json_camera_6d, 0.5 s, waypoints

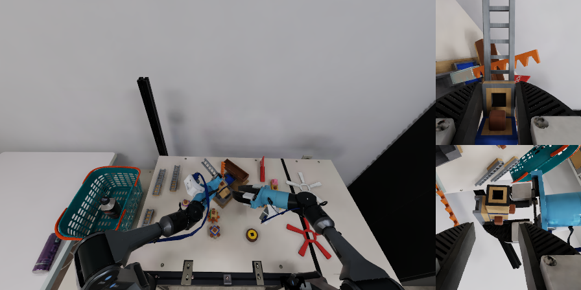R 81 185 710, -84 -4 54, -54 17 -82, 48. L -5 151 784, 33 -33 88, 55 -69 -47, 32. Camera 853, 3 -70 -71
{"right": {"position": [0.081, 0.185, 0.710], "rotation": [0.061, 0.985, 0.159, -0.540, 0.166, -0.825], "gripper": 0.048}, "left": {"position": [-0.005, 0.151, 0.784], "rotation": [-0.768, -0.639, 0.050, 0.547, -0.694, -0.467], "gripper": 0.032}}

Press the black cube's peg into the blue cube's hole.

{"right": {"position": [0.081, 0.185, 0.710], "rotation": [0.058, 0.986, 0.154, -0.540, 0.161, -0.826], "gripper": 0.047}, "left": {"position": [-0.003, 0.142, 0.779], "rotation": [-0.771, -0.635, 0.037, 0.541, -0.686, -0.487], "gripper": 0.000}}
